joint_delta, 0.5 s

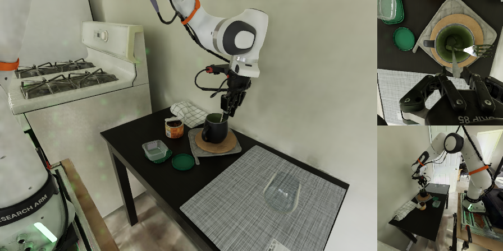R joints -1 29 -8 -99 6 121 75, 631 -68 161, -13 6 -99, 99 7 -12, 40. Camera 88 -437 497, 57 63 -52, 75 -67 1

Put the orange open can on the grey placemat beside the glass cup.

R511455501503485446501501
